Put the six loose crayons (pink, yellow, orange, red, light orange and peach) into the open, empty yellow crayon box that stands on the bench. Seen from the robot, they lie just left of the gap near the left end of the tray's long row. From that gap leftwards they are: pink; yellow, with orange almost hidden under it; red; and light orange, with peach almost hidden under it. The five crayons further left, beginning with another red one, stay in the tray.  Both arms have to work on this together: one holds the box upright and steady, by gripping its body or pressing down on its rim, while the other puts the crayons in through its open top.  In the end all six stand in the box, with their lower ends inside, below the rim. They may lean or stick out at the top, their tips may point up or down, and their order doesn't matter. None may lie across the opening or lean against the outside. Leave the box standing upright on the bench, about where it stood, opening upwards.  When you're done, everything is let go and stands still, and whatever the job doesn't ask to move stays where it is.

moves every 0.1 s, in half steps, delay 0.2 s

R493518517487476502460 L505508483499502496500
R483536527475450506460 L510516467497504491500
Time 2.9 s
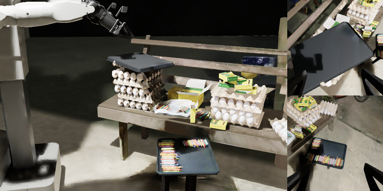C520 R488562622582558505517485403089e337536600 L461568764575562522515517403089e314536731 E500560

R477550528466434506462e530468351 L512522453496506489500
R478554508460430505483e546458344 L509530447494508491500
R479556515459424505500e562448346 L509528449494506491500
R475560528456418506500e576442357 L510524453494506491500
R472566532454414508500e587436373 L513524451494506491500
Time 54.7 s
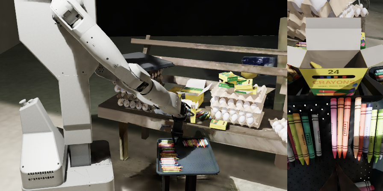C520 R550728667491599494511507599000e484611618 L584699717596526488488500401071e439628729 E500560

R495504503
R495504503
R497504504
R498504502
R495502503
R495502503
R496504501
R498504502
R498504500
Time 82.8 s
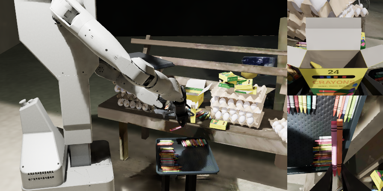C520 R560698675516597520475485596014e491596589 L584699717596526488488500401071e439628729 E500560

R542442517517458472490
R543440519519458471490
R543440521519458471490
R541442519519460471490e505482481
R541444519517460470490e502488486
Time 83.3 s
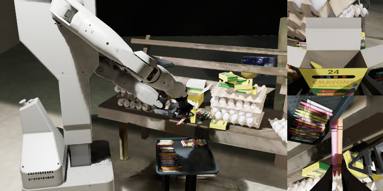C520 R567686682526586544436481574014e494588582 L584699717596526488488500401071e439628729 E500560

R537448520519460473490
R528458525516458474490
R535456530519460473490
R545450568516466474490e520506548
R545448609514472478490e529512582
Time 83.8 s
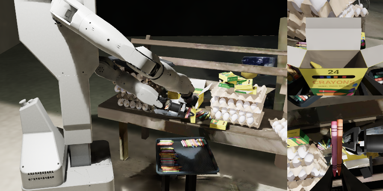C520 R575674688523571567410490541014e498584584 L584699717596526488488500401071e439628729 E500560

R527458630515476484490
R509470629512474488490
R514478600508480489490
R520484574506486491490
R513500545503492492490
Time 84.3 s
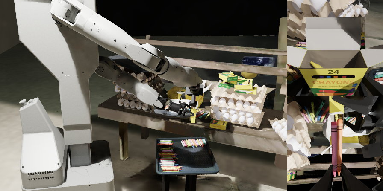C520 R582663714516560578402500520014e503585599 L584699717596526488488500401071e439628729 E500560

R505522521
R495532507
R491534503
R488530502
R489524506
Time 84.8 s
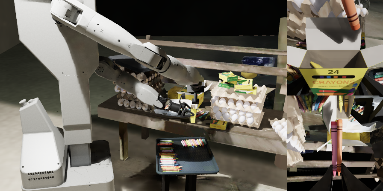C520 R585665720516559579402504517014e505586609 L584699717596526488488500401071e439628729 E500560

R489520506
R489520506
R491518503
R494518499
R496512499
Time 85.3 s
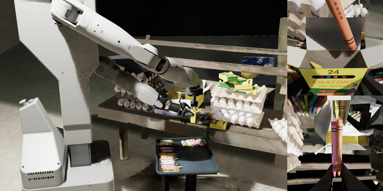C520 R583668721515559580401503517014e504587611 L584699717596526488488500401071e439628729 E500560

R496508499
R496506501
R496508499
R496506499
R496506499
R496508499
R498508500
R496506499
R496506499
R496506499
R496508497
R496508497
R498506498
R500506498
hold
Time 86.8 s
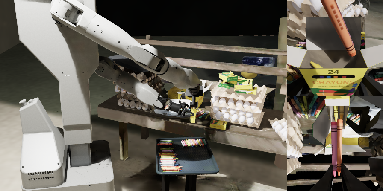C520 R582670721516559580401503517014e503588611 L584699717596526488488500401071e439628729 E500560

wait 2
R498502502
R496504501
R496506499
R496510499
R496512499
R498514500
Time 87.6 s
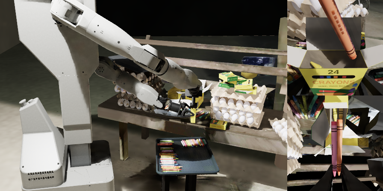C520 R582670721516558580402503517014e503589611 L584699717596526488488500401071e439628729 E500560

R498514502
R497516504
R497512504
R497514504
R498514502
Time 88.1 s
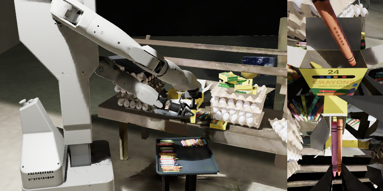C520 R582673720516558579402504517014e502590612 L584699717596526488488500401071e439628729 E500560

R500514502
R498516502
R497518504
R497516504
R495516503
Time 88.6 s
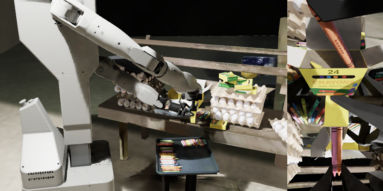C520 R582676720516558580402504518014e502591615 L584699717596526488488500401071e439628729 E500560

R495516503
R497514504
R497516504
R497516504
R497514504
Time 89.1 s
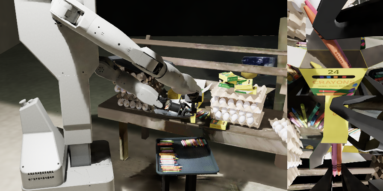C520 R582679720516558580402504518014e501593617 L584699717596526488488500401071e439628729 E500560

R495516503
R497518504
R498516502
R497516504
R498516502
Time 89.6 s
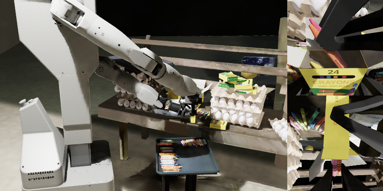C520 R583682720517559579402504518014e500594620 L584699717596526488488500401071e439628729 E500560

R497514504
R495516505
R497518504
R497516504
R495508505
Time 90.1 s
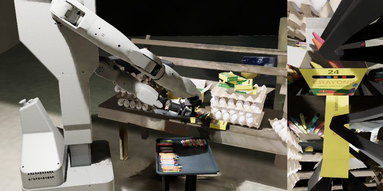C520 R583685720516558580402504518014e499595623 L584699717596526488488500401071e439628729 E500560

R497504504
hold
hold
hold
hold
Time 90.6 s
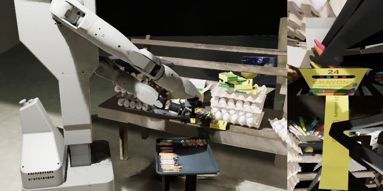C520 R582686720516558579402504517014e498596625 L584699717596526488488500401071e439628729 E500560

R498500502502500502514
R500500502502500502510
R500502500500500500508
hold
R500500498
R503496496
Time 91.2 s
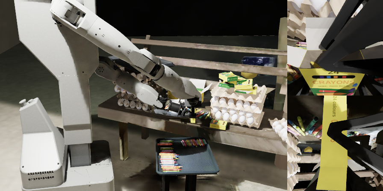C520 R582687720515558580401503517023e498596625 L584699717596526488488500401071e439628729 E500560

R501484492
R503474484
R506460466
R509448457
R507452448495508503477
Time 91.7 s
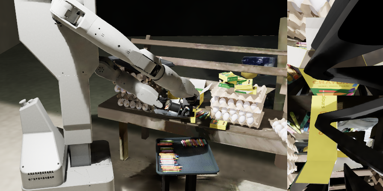C520 R579683721514558580401502516023e499594618 L584699717596526488488500401071e439628729 E500560

R503466444493516507477
R495494446487528516490
R490520450480538523500
R481538454477542527500
R470548459477542529500
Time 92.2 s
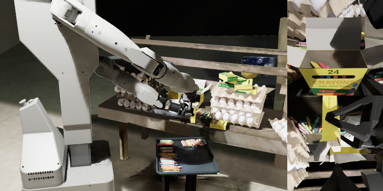C520 R580678709523568570406496535000e500591603 L584699717596526488488500401071e439628729 E500560

R467554458477542531500
R469554454477542529500
R473552455477544529500
R473552455477544529500
R469554458477544531500
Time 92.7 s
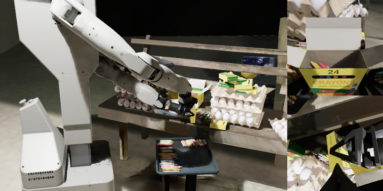C520 R574688699527586544430486570000e495596601 L584699717596526488488500401071e439628729 E500560

R465554466479542531500
R464554472479542531500
R465554468477542529500
R467552466477542529500e494518550
R467552468479544531500e499510555
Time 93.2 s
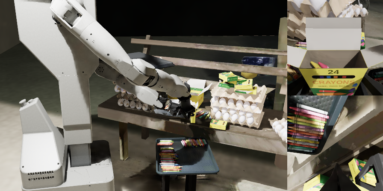C520 R569700687516597515467491594000e490603608 L584699717596526488488500401071e439628729 E500560

R477544468477540527500
R488532474480538521500
R477534482487528518500
R468540484489522514500
R457548481494512509500
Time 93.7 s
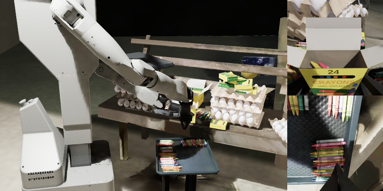C520 R564709678496600496501504600000e488607619 L584699717596526488488500401071e439628729 E500560

R451550480497504504500e487514482
R456546486e491510480
R472538483
R488526490
R488524496
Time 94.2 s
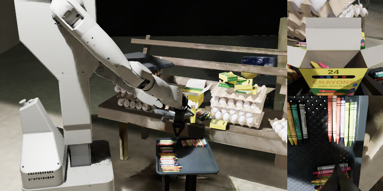C520 R552721677491599494505507600000e485609622 L584699717596526488488500401071e439628729 E500560

R486520500
R482522497
R484518499
R489514502
R496506501
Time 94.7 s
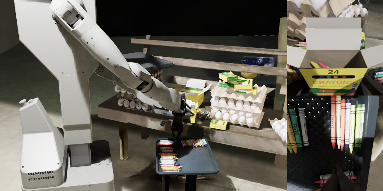C520 R550725675492599493506507600000e484611622 L584699717596526488488500401071e439628729 E500560

R500504502
hold
hold
hold
hold
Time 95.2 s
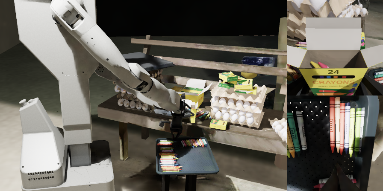C520 R550725675492599493506507600000e484611623 L584699717596526488488500401071e439628729 E500560

hold
R498508500
R498514500
R496520499
R493520503
R495518503
R495518503
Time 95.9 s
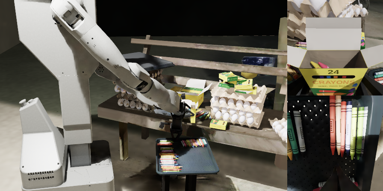C520 R549728675492599493506507600000e483611625 L584699717596526488488500401071e439628729 E500560

R498514500
R498512500
R500506502
hold
hold
